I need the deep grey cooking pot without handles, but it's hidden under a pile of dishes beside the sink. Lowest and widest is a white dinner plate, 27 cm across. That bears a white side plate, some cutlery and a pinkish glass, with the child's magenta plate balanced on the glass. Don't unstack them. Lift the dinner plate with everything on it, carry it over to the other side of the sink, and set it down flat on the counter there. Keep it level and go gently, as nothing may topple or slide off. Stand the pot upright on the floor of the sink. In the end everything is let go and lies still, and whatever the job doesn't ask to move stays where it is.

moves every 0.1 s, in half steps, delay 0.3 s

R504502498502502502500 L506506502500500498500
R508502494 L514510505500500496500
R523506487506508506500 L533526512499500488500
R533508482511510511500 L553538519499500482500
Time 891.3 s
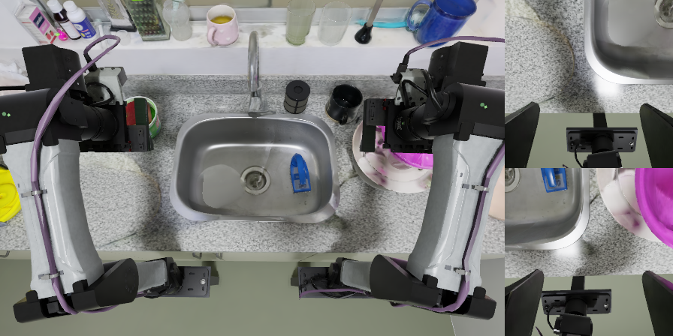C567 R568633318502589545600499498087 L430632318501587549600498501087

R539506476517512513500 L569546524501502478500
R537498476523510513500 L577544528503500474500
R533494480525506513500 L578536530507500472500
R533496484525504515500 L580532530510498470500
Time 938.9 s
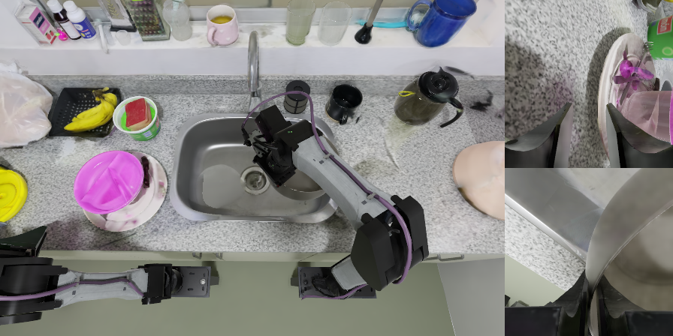C567 R509682312480598508570509571006 L349690280482539590547423543028

R426492538524504493496
R424498538524506493496
R428502538524506493496
R434516541522506495496
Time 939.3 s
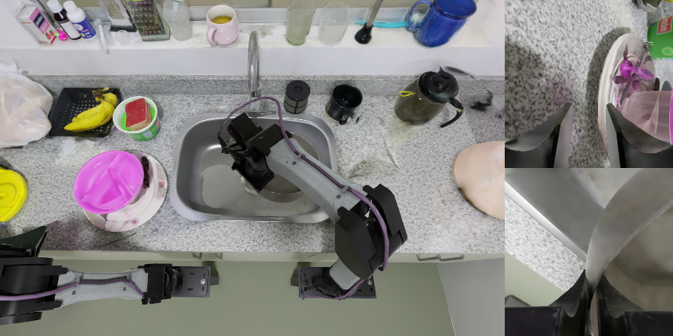C567 R498684311480598506567509574006 L349690280482539590547423543028

R442526545522506495496
R449530547524508495496
R459540552524506495496
R467546554526504497496
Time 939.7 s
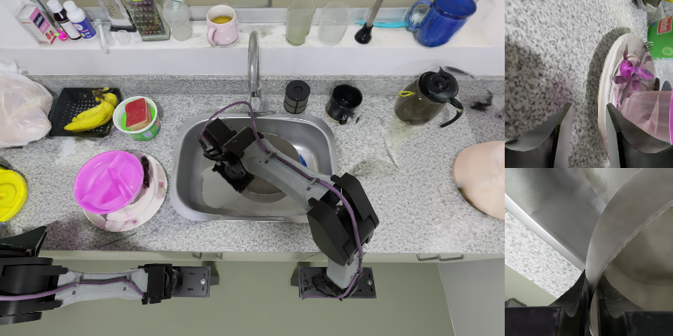C567 R486690312481598506567509574006 L349690280482539590547423543028

R471546559526504497496
R477554559526504497496
R483562555524504495496
R489562551522502495496
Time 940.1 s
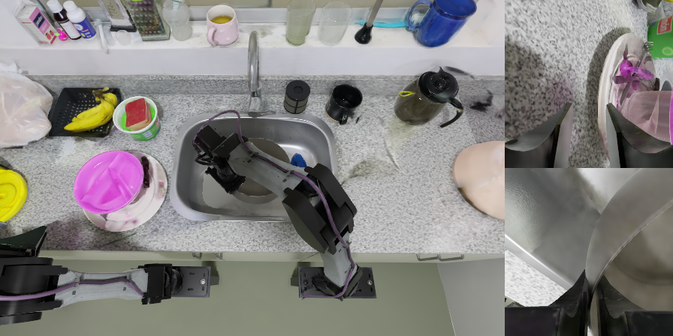C567 R480701314481598506568508573006 L349690280482539590547423543028

R495568548522502493496
R500566544520502493496
R502558542520502493496
R504532538520502493496
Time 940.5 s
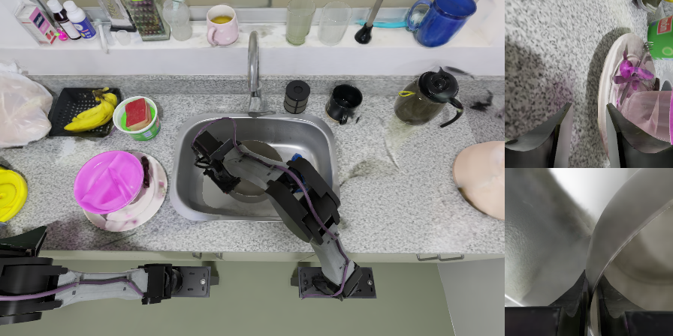C567 R476713318480598508568508573006 L349690280482539590547423543028

R506522536522502493496
R508518534522502493496
R510522535520502493496
R512524531519502491496
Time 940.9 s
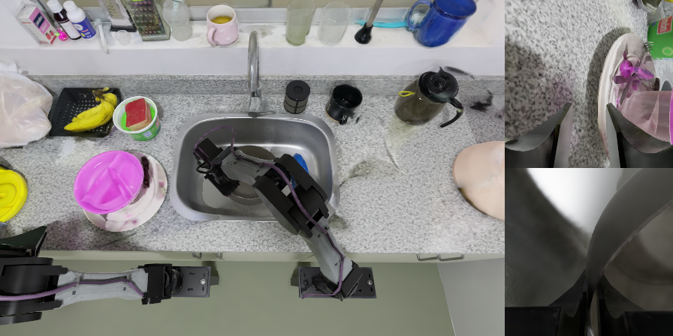C567 R475723319480598508568508573006 L349690280482539590547423543028

R514520529517502491496
R515520523515502491496
R515522519513500491496
R517524515511500491496
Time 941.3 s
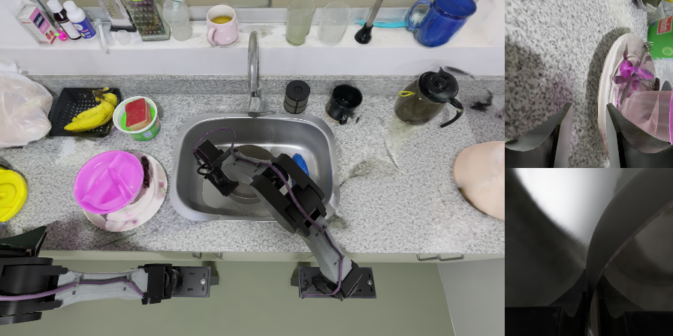C567 R474727321479597511568506573006 L349690280482539590547423543028

R517526513511500491496
R515524511508500492496
R516522509508500492496
R516520505506500492496
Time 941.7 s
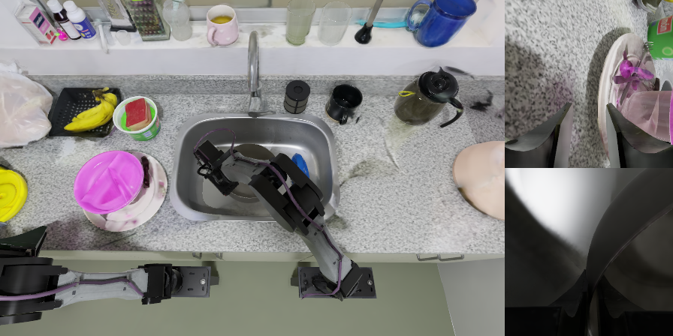C567 R474728323480597514568504573006 L349690280482539590547423543028

R516518505506500492496
R514518503504500492496
R514518503504500492496
R514518503504500494496
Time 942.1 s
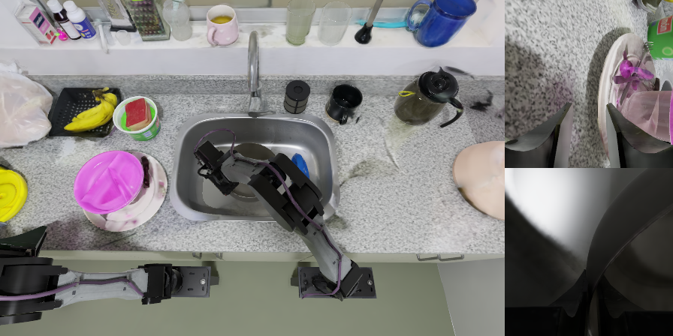C567 R474729324481597515569502573006 L349690280482539590547423543028

R512514501504500494496
R510510501
R508508498
R508508498
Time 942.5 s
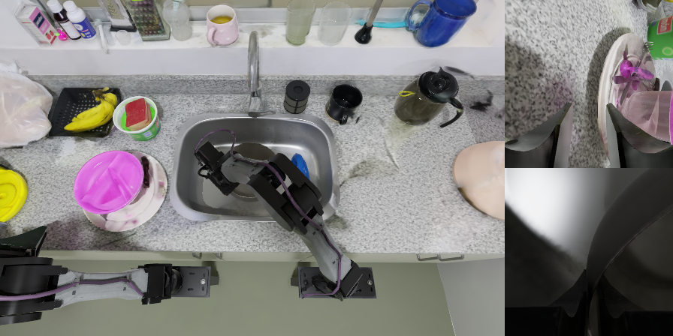C567 R475730324482597516568501573006 L349690280482539590547423543028

R508508498500500496516
R508508498500500496516
R508508498500500496513
R506502498
R502496502
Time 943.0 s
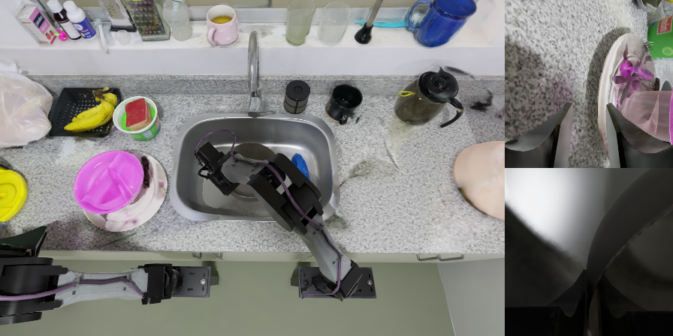C567 R475731324482597516568500573014 L349690280482539590547423543028

R502494504
R502494502502500500515
R500494502502500500515
R500494502502500500510
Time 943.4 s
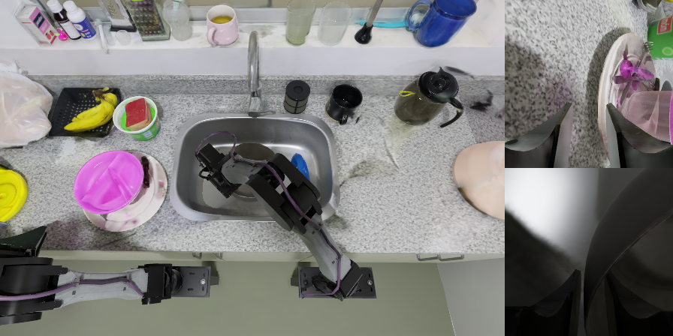C567 R476732324483597516568500573021 L349690280482539590547423543028

R498494502
R498494502
R498494500
R498486498
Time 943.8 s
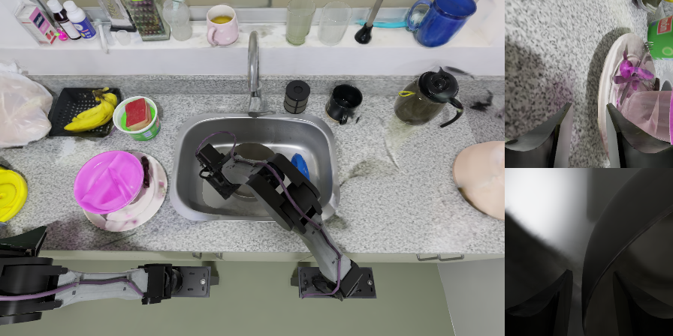C567 R476732324484597517568499573035 L349690280482539590547423543028

R500480498
R502448492
R505418486
R505382476
R507358472
R508354460
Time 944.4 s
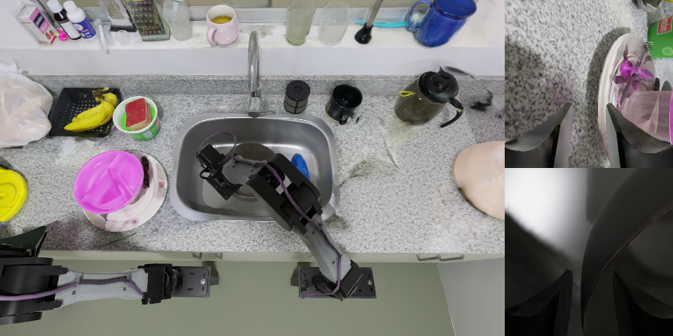C567 R477731323484597516569499573035 L349690280482539590547423543028

R513362447
R513370441494502496500
R511370443494502496500
R506386458
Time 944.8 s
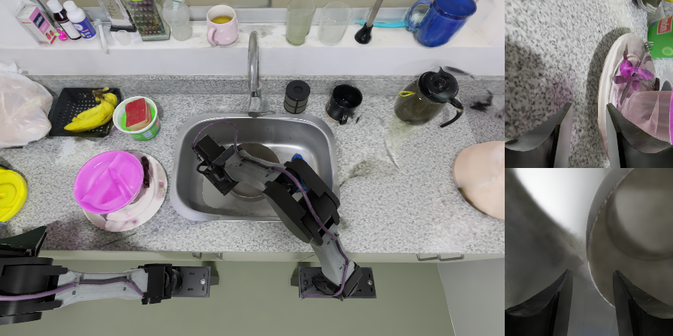C567 R477711321481596520568498573035 L349690280482539590547423543028

R506406468
R509438476
R509460480
R505466486
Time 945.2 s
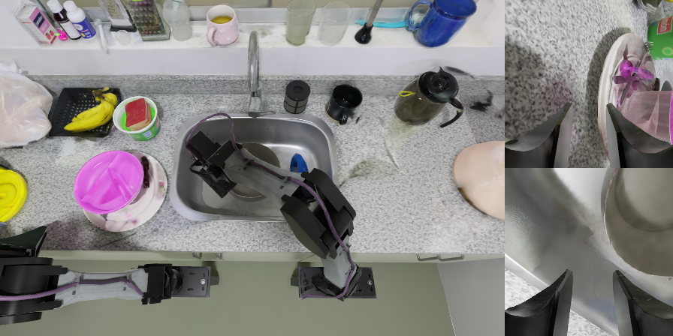C567 R477697315482597519567499574035 L349690280482539590547423543028

R501466490
R496466492
R496464492
R494466494
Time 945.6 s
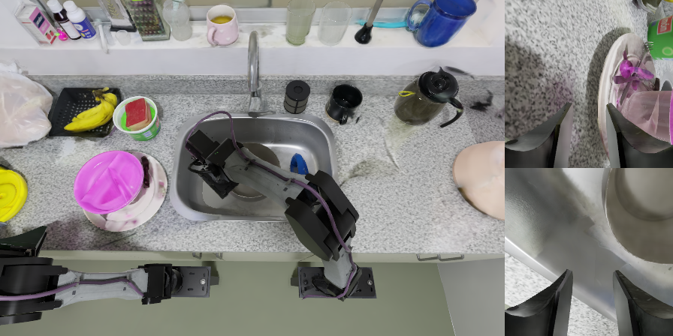C567 R478696314484597517568498573035 L349690280482539590547423543028

R496474498
R498488500
hold
R502506500
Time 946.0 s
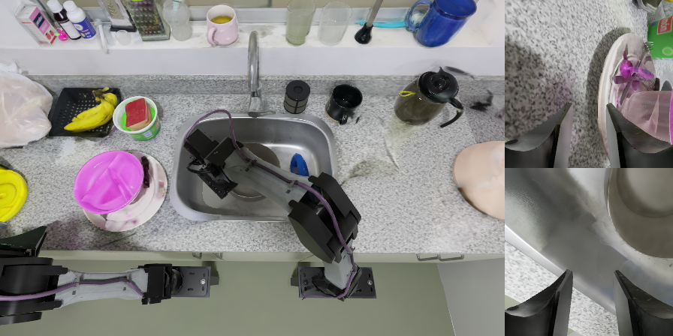C567 R478692313483597517568499573035 L349690280482539590547423543028

R502506500
R500504500
R500504502
R500504502
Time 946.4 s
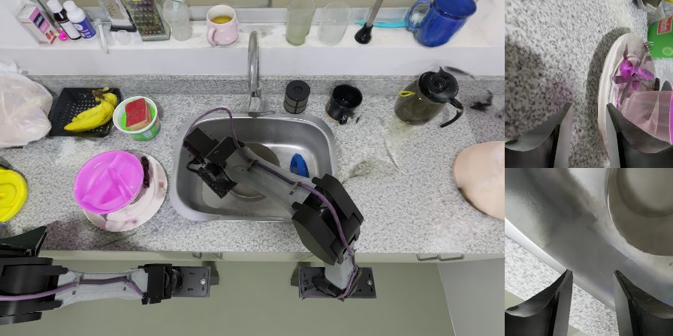C567 R478691313483597518569499573035 L349690280482539590547423543028

R500504500
R500504500
R500504502
R500504500
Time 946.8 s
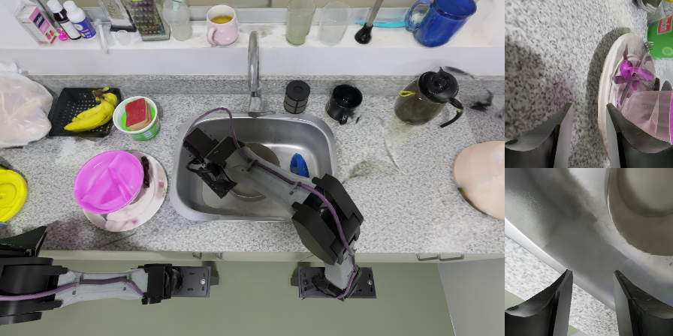C567 R478691313483597518569499573035 L349690280482539590547423543028

R500504502
R500504502
R500504500
R500504500
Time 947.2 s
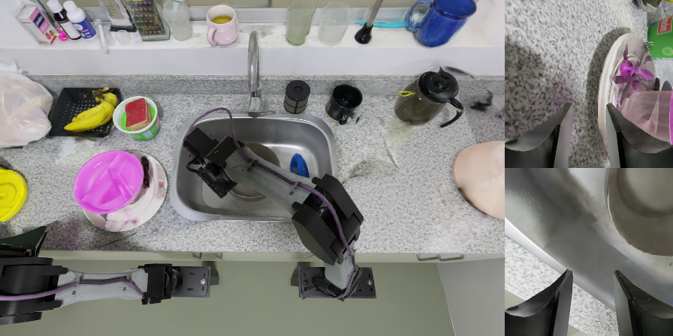C567 R478691313483597518569499573035 L349690280482539590547423543028

R500504500
hold
R500504500
hold
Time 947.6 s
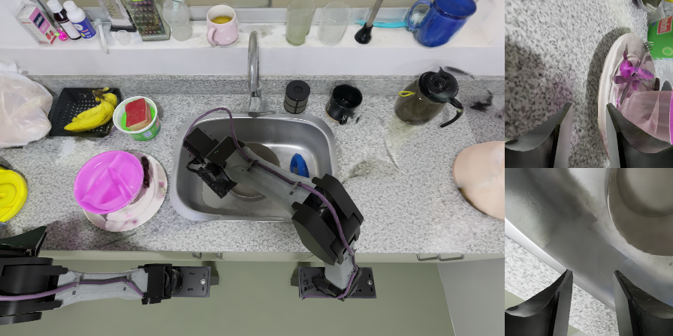C567 R478691313483597518569499573035 L349690280482539590547423543028

R500504500
R502504500
R502504500
R502504500
R502504500
R502504500
hold
R502504500
done
